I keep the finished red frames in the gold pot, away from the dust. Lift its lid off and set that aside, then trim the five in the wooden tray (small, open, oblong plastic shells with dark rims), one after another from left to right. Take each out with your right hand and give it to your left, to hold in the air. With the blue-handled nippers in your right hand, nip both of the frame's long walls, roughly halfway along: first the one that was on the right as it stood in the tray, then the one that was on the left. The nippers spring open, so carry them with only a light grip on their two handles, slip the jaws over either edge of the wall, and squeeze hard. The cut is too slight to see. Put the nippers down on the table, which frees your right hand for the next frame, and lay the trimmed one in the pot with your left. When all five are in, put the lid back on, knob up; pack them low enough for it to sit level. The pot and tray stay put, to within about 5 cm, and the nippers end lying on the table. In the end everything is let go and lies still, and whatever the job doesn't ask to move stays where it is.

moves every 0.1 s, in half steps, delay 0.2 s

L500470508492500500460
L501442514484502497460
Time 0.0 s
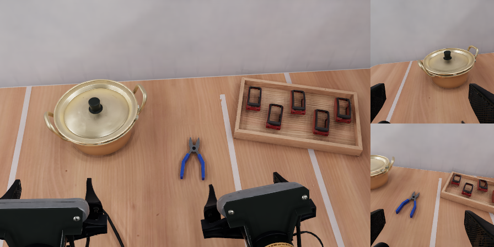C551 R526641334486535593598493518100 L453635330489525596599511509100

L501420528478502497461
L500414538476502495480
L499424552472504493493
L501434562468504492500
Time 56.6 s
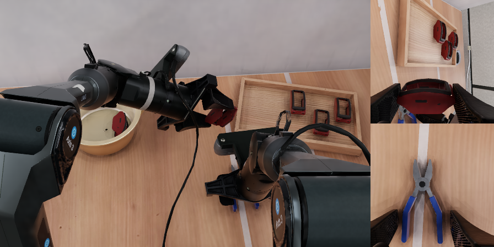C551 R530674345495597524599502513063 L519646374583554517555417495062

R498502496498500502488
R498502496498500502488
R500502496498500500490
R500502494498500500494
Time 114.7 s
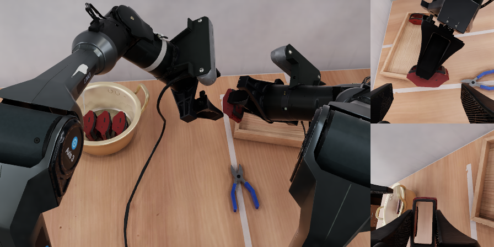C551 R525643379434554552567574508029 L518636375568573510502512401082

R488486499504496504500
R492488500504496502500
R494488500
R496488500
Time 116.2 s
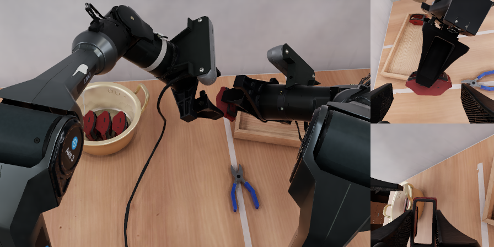C551 R523642379431551551564576511029 L518636375568572511502513401082

hold
L514516503502502500500
L526532503504504502500
L530536503
L530534499
L522524499
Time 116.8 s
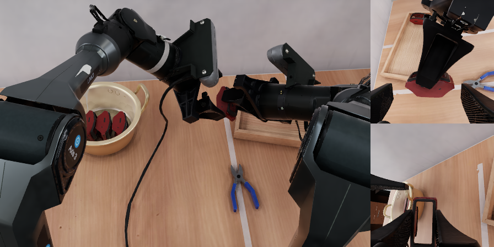C551 R523642379431551551564576511029 L520639376568573511501514401082

L516514499
L510508498
L508504496
L506502496500504500494
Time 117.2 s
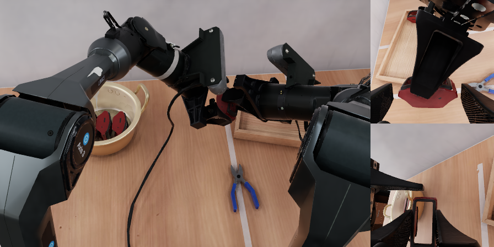C551 R523642379431551551564576511029 L522642376568573511501514401082

L506502494500504500494
L506502494500502500488
L506500498500502500488
L504500498500500500488
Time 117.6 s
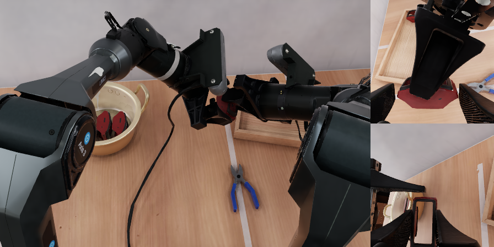C551 R523642379431551551564576511029 L522643376568573511500515401073

L502500498500500500488
L500498500500500500488
L500500498500500500488
L500500498500500500494
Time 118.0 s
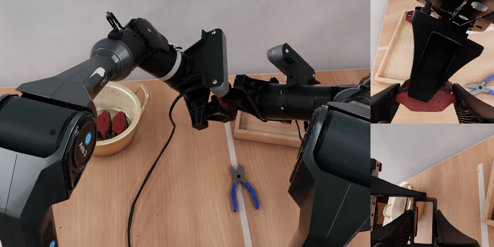C551 R523642379431551551564576512029 L523643376568573510500515401062

L500500500500500500494
R500500500500500500518 L500500500500500500494
R500500500500500500518 L500500498500500500504
R500500500500500500511
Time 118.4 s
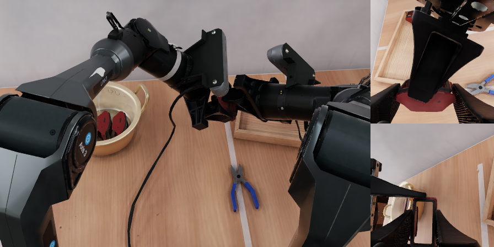C551 R523642379431551551564576512034 L523643376568573510500515401062

hold
hold
hold
R521488483498500496500
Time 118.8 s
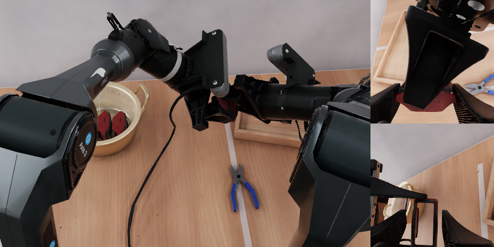C551 R523642379431551551564576512045 L523643376568573510499514401062

R542474466497498490500
R554468453495498488500
R555494439491496478500
R550522430488494469500
R535528446487496473500
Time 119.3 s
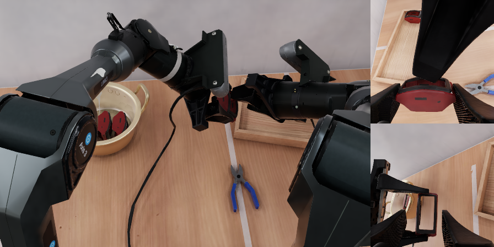C551 R530637374434555551569571512045 L523643376568573510499514401062

R531540441485496473521 L500498502470468495500
R533550434484496469521 L500498502438436489500
R529544447485498473511 L500498502442440489500
R529548447486498469500 L498498502432430489500
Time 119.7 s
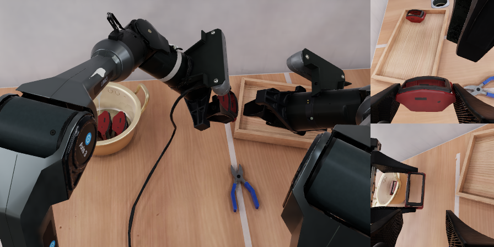C551 R535640365442567545579560512064 L523643376568573510513502401062

R529552443486498465500 L498498502425418486500
R523560439484498459500 L498498502409402483500
R515562439482498455500 L498500502403396483500
R499562448482496455500 L498498502401396483500
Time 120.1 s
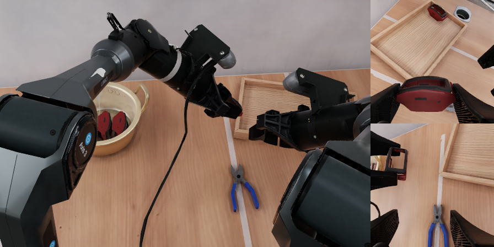C551 R539646356454579540588545511065 L523643376568573510552462424062

R486560453484496455500 L498498500401396483500
R474558463484496455500 L490506496433430475500
R471554473488498459500 L484512493467462470500
R479542483492500468500 L484510495495486474500
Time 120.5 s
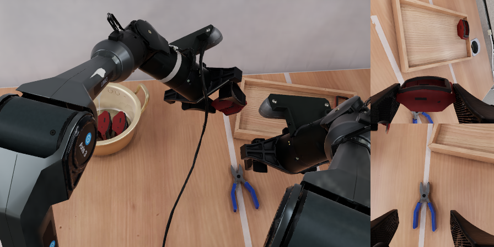C551 R536655348473591530596524514065 L524643375569572510572432490062

R487540487495502476500 L484504503505494478500
R492536492497502482500 L488498505509498482500
R494536494497502486500 L488498503509498486500
R496532496497502490500 L490500502507498488500
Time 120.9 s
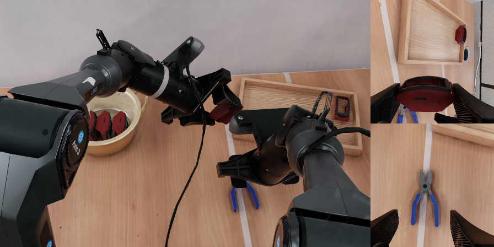C551 R532661345486596526598510514065 L522645374577562513563422497062

R498532496496502492500 L492500502504500490500
R498530494496500492500 L492498502504500490500
R498530494496500492500 L492498502504500492500
R498530494496500492500 L492502498502500492500
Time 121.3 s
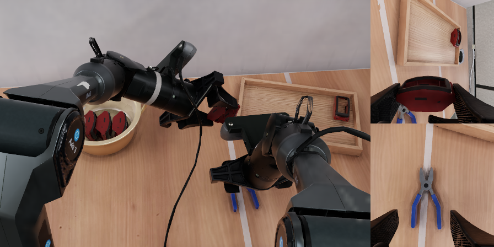C551 R530664345490596525599507514065 L521646374580557516558419496062

R498528494496500492500 L494502496502502492500
R500522494498500494500 L494500496502502494500
R502516494 L496498496
R504514496 L498500496
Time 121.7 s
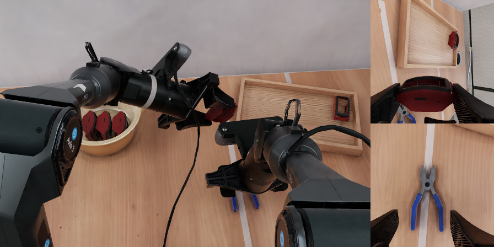C551 R530666345493597524599504514065 L520646375582554518556417495062

R504512496 L498498496
R504512496 L498498496
R504512496
R504510498
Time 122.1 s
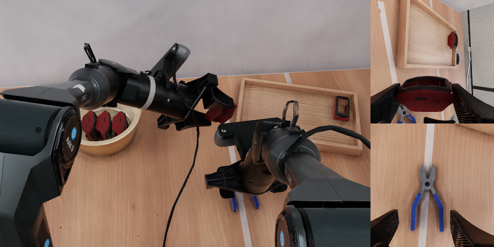C551 R530667345493597524599503514065 L520646374583554517555417495062

R502506498
hold
hold
hold
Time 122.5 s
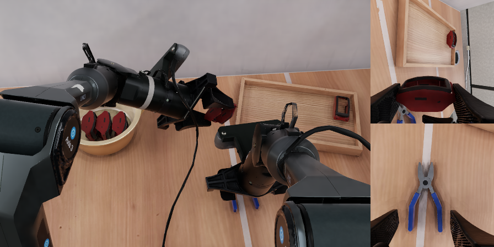C551 R530668344494597524599502514065 L519646374583553517555416495062

hold
R498516502500498500500
R498532504500494500500
R498536504
R498530504
R498516504
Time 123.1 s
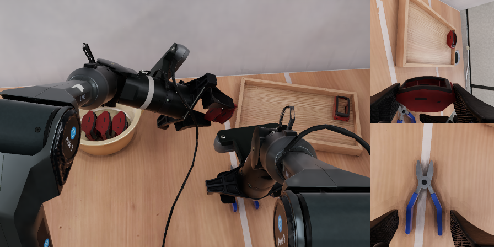C551 R530672344495597523599502516065 L519646374583553517555416495062

R498508502
hold
hold
R498504498500500502494
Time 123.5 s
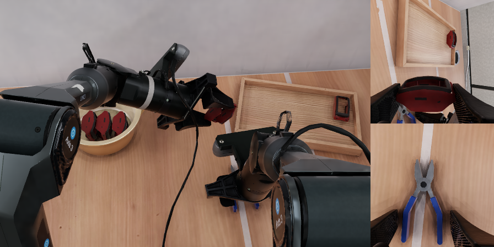C551 R530674345495597524599501517065 L519646374583553517555416495062

R498504498498500502494
R498504498498500502488
R500502496498502502488
R500502496498502502488
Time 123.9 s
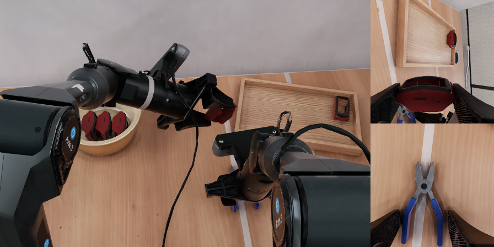C551 R530674345494597525598501518057 L519646374583553517555416495062

R498500494498502502490
R498500494496502502494
R500502494
R500502494
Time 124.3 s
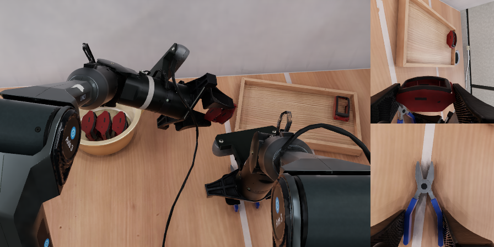C551 R530674345494597525598502518044 L519646374583553517555416495062

R500502494
R500500494
R496464498498502508500
R492428502499502514500
R487418511505502528500
R483420525512504537500
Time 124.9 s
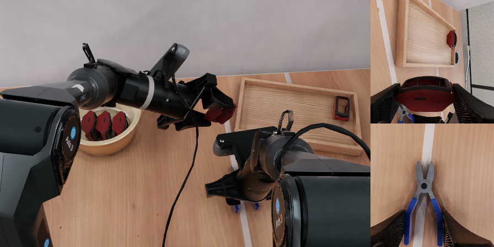C551 R529671343491597521599506516044 L519646374583553517555416495062

R480434531516504541500
R480442531516502543500
R480444531516502543500
R482446531516502541500
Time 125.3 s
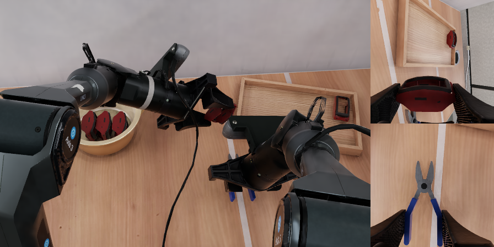C551 R526662346470592525595528513044 L519646374583553517555416495062

R481450527514502543500
R483452527512502543500
R489464521511502529500
R495474516509500512500
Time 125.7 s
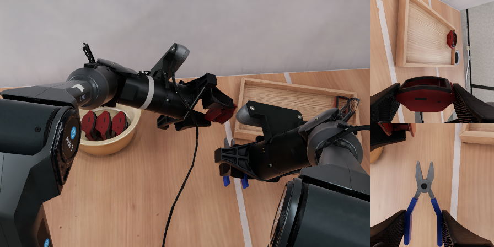C551 R523655349449581530586550512044 L519646374583553517555416495062

R502484510506500502500
R504488508
R504490508
R504490508
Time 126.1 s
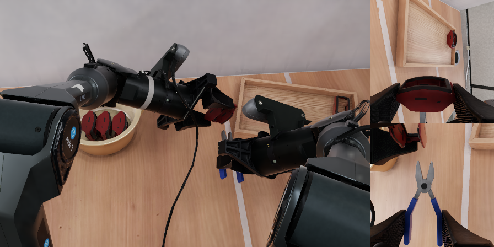C551 R522653350444577532583555512044 L519646374583553517555416495062

R504492506
R502494504
R502496502
R500496502
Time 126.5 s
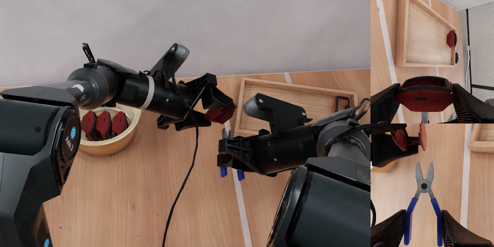C551 R522653351445577532583554512044 L519646374583553517555416495062

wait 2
R498498510
R495496518
R495496520
R495500520
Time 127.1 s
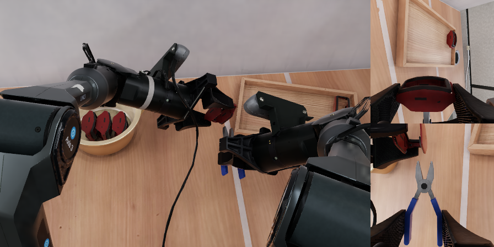C551 R523652352445577533583554513044 L519646374583553517555416495062

R497504518
R497506520
R497506520
R497506518
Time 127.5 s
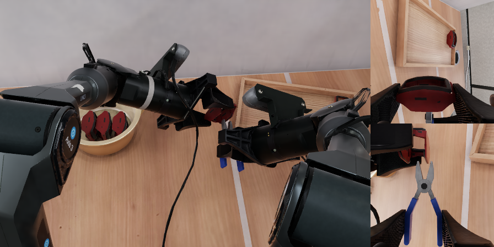C551 R522651355445576533583554514044 L519646374583553517555416495062

R499506518
R499506512
R500506508
R500506506498502500460
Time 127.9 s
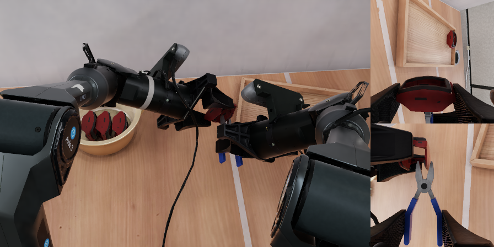C551 R522651357444576533583554514044 L519646374583553517555416495062

R500508506500500500460
R500506504500500500466
R502506504500500498466
R502504504500500498466
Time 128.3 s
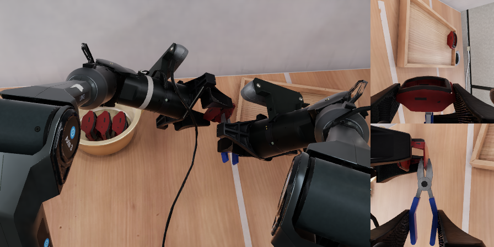C551 R521651357444576533583555514034 L519646374583553517555417495062

R502504504
hold
L504498498
L504498498
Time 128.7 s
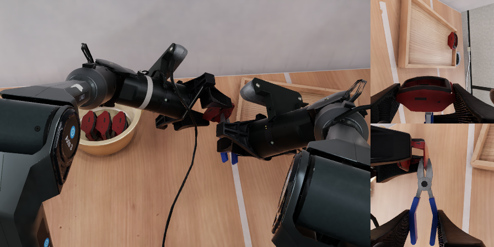C551 R521651358444576533583555514034 L519646375583554517555417495062

L502498498
L504498498
L504498498
L502498498
hold
L502498498
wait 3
R500500500500502500514
R500500500500502500508
R500500500500502500506
R496498496 L496500504
R496498494 L494500506
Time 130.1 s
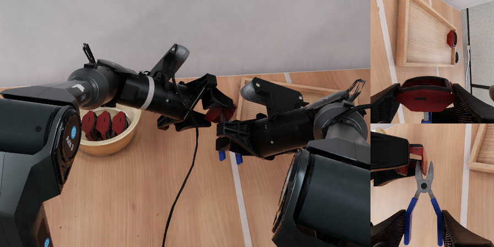C551 R522652359446577534584553513044 L520646374583553516554416495062

R496498494 L494500506
R499500476 L494500506
R502500456 L494500506
R500498458 L496500504
R496496466 L498500504
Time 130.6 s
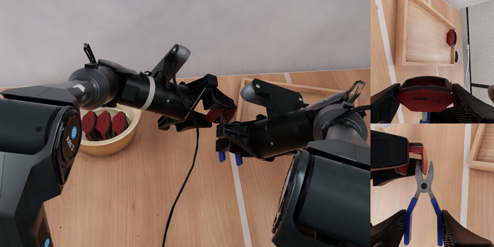C551 R522652356446577534583554512044 L520646374583553516554416495062

R475484477 L498500504
R459472482 L498500504
R460474492
R474482501
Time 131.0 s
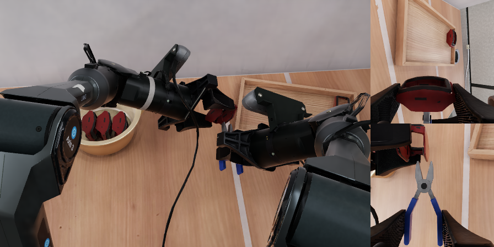C551 R520650353446576535583554511044 L520646374583553516554416495062

R488490509
R495490516
R499490520
R499494520
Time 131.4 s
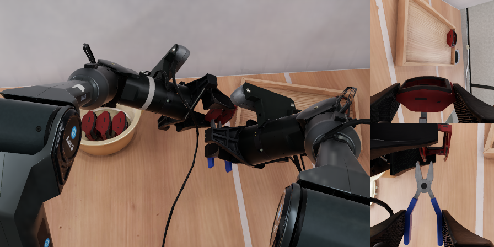C551 R516648353445576534583555512044 L520646374583553516555416495062

R499496518
R499496516
R501496512
R502496506
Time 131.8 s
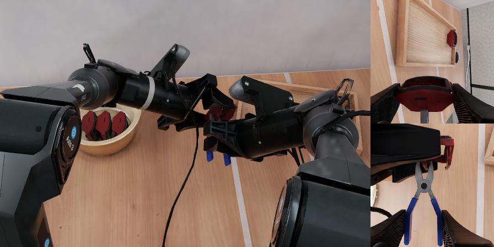C551 R516648356445576534583555511044 L520646374583553516555416495062

R502498504502496498460
R500498502500496498460
R500496502502496498465
R500496502500498498466
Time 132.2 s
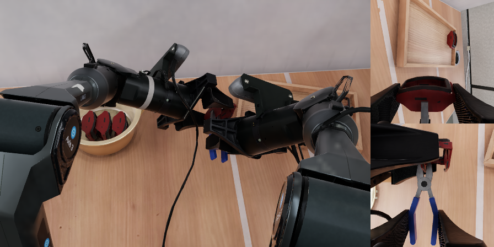C551 R516648357445576533583555512035 L519646374583553517555417495062

R500498502500498500466
hold
hold
hold
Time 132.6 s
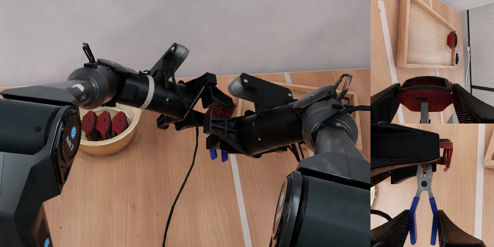C551 R516648357445577533583554513035 L519646375583553517555417496062

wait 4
R498498500502500500514
R498498500502500500507
R500498500500500500505
hold
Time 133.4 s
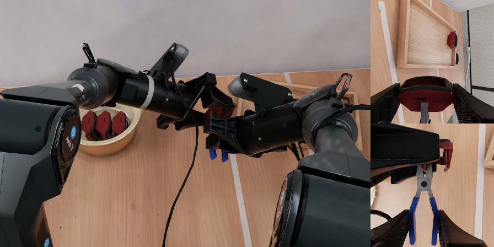C551 R516648357445577533583554513045 L519646374583553517555417494062

hold
hold
R502506468
R503510438
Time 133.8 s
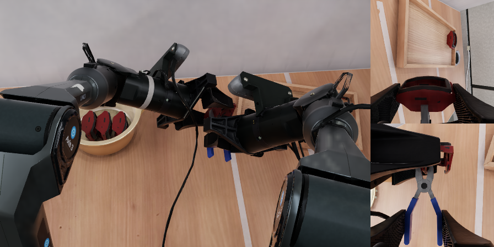C551 R516647357445577533583554513044 L519646374583553517555417494062

R503512434
R512526453497498486500
R523540473495498472500
R535552484494498462500
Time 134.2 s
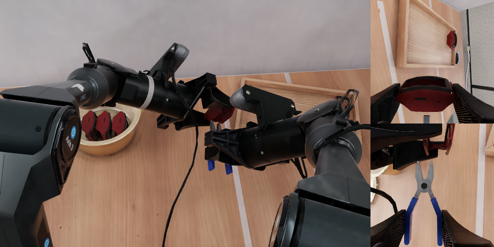C551 R517648350445577533583554513044 L519646374583553517555417495062

R539556488494500456500
R541556490494500456500 L484498501510510508500
R541558490494500454500 L466494504519520519500
R541556490494500454500 L454490508527528527500
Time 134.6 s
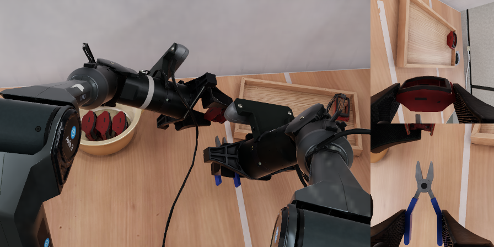C551 R521656347462588529592536513044 L519646374583554516555417494062

R540558492494500456500 L449486513533532530500
R538568492494500458500 L449484513535532530500
R536576494494500462500 L449486512533532530500
R526562495497500474500 L447486511533532530500
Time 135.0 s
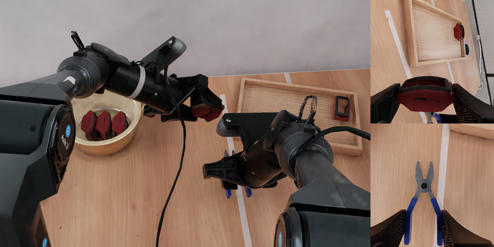C551 R527664346483595525598514513044 L512645375576563512564428473062

R516542499501500486500 L447486511533532530500
R508524500502500494500 L447484513535532530500
R504516500 L447484513535532530500
R502512500500498498522 L447484513535532530500
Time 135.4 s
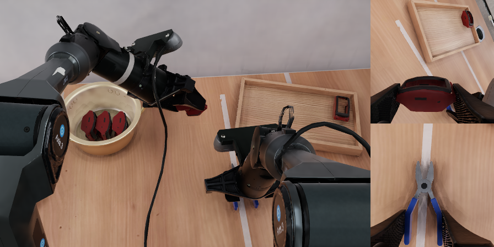C551 R530672345493597523599504513044 L504643376568573510567444451062

R502510498500498498522 L447486513533532530500
R510480504502500498512 L453488514529530527500
R517452511 L459490514525526525500
R523428517502502498500 L461490512523524521500
